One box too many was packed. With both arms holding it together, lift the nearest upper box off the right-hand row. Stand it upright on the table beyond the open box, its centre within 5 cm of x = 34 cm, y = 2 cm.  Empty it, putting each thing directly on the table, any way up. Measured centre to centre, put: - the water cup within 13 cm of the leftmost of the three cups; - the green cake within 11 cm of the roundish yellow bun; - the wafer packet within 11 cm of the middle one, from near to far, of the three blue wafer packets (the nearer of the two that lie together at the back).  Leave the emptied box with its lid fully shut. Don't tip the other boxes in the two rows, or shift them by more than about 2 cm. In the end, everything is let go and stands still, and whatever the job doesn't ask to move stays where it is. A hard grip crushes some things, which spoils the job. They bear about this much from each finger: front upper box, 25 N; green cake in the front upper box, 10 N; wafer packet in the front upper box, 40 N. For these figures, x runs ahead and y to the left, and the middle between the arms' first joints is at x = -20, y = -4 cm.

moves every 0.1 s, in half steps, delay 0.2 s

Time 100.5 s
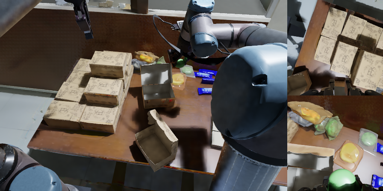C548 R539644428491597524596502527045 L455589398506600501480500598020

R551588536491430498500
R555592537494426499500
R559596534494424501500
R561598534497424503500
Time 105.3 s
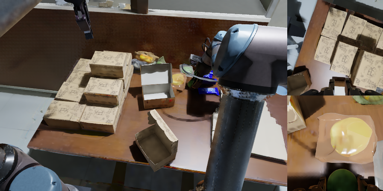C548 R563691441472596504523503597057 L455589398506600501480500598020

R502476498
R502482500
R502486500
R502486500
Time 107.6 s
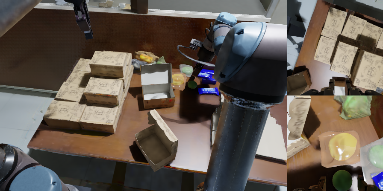C548 R561670441477597505543505590057 L455589398506600501480500598020

R446420508489564488500
R446420508489564488500
R444420508489564488500
R444420508489566488500
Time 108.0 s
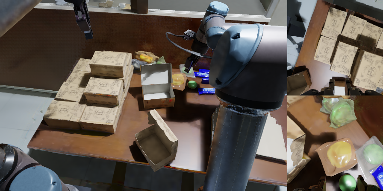C548 R555660442484598506566506575057 L455589398506600501480500598020

R444420508489566488500
R444420508489566488500
R446420506489564488500
R446426506489564488500
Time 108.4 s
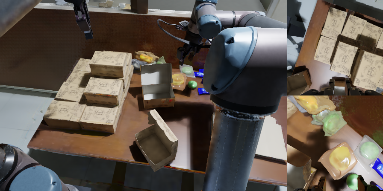C548 R548651443490599505584506554057 L455589398506600501480500598020

R446432506489564488500
R446450506490552490500
R448468505490540492500
R450484505490530494500
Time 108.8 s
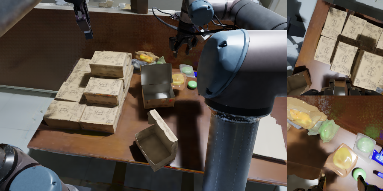C548 R542641444496600503595503530057 L455589398506600501480500598020

R449494503490522494500
R452500504491518496500
R454508504491512496500
R456516504491508498500
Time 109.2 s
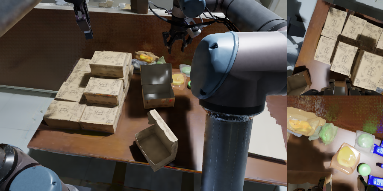C548 R536638445499600499599501515057 L455589398506600501480500598020

R457522501489504498500
R457526501489502498500
R457528501489500498500
R458530503491500498500
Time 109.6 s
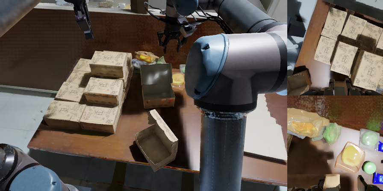C548 R531639446500600496599500511057 L455589398506600501480500598020

R458530503491500498500
R460528503492500500500
R460530503492500500500
R459530501492500500500
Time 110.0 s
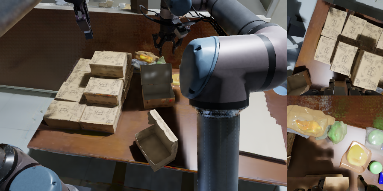C548 R526642446501600492599500511057 L455589398506600501480500598020

R459532501490500500500
R459532501489500498500
R459532501489500498500
R459532501489500498500
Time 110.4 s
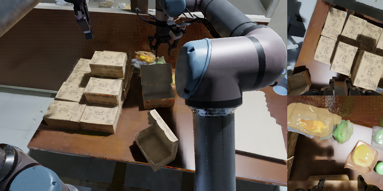C548 R521645446501599489599500511057 L455589398506600501480500598020

R459532501490500500500
R464528502492500500500
R471534500
R479540498
